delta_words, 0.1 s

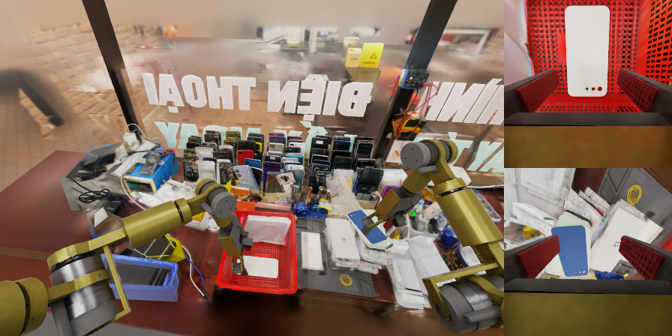R 420 675 494, -10 99 7, -96 -8 -29, 81. L -13 775 436, 29 96 -3, -11 0 -99, 82. Base. Camera 809, 0 63 77, 100 -1 0

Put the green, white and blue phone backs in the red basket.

R right 24 down 26 away 13 cw 1 open 1 L right 1 up 38 near 1 tipaway 0 open 1 B500500500
